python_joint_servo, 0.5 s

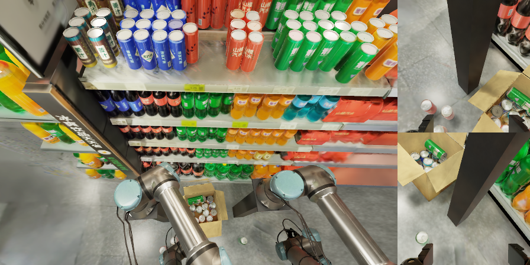R joints -79 -17 130 -176 -99 -40, -204 -455 622, 41 24 -88, 75 -63 18, 88. L joints -61 -20 128 -170 -101 -18, -181 130 632, 30 38 -87, 77 -64 -2, 87. Camera -155 48 2001, 45 -3 -89, -6 -100 0
right.servo_j([-1.384, -0.301, 2.269, -3.067, -1.729, -0.691])
right.gripper.move(0.088)
left.servo_j([-1.062, -0.356, 2.225, -2.968, -1.763, -0.318])
left.gripper.move(0.087)

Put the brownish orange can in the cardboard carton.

right.servo_j([-1.676, 0.112, 1.905, -3.207, -1.715, -0.593])
left.servo_j([-1.356, 0.049, 1.833, -3.056, -1.700, -0.252])
